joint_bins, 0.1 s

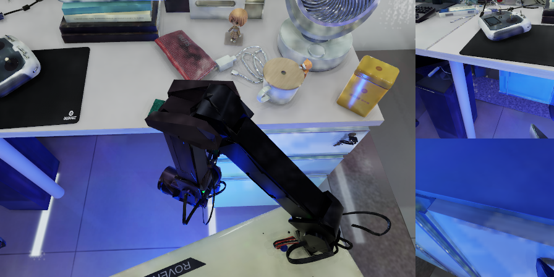R joints 42 141 46 6 64 0, 292 -230 -127, 60 -65 -46, 33 -33 89, 87. L joints -3 0 0 -10 -7 3, 235 301 108, 98 5 -21, 4 -100 -6, 87. Camera -38 -58 597, 48 -19 -86, -37 -93 0

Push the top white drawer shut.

133 144 140 112 126 148 254 128 128 128 128 128 128 255
